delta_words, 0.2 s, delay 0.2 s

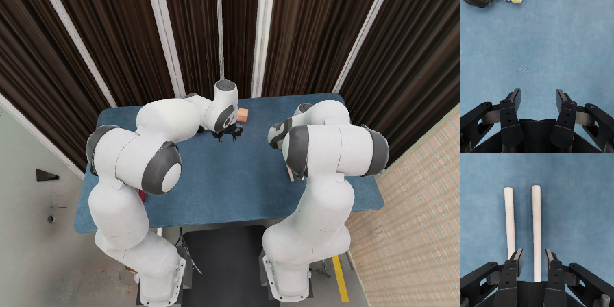R 284 1051 630, 1 100 1, -100 1 -8, 30. L -19 960 658, 0 100 0, 100 0 10, 50. Camera 1135, 0 86 52, 100 1 0

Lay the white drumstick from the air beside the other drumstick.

R left 1 up 23 near 13 tipnear 1 open 1 L right 0 open 1
